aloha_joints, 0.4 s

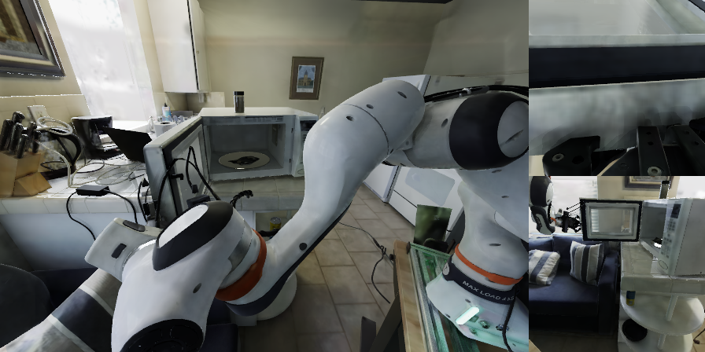R joints 27 48 25 -76 -104 101 28, 735 392 696, 86 -47 -21, -18 11 -98, 2. Camera 323 587 982, 45 -79 -41, -86 -50 2
[0.463, 0.840, 0.443, -1.329, -1.809, 1.766, 0.483, 0.02]

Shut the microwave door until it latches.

[0.371, 0.601, 0.465, -1.686, -1.723, 1.752, 0.599, 0.02]
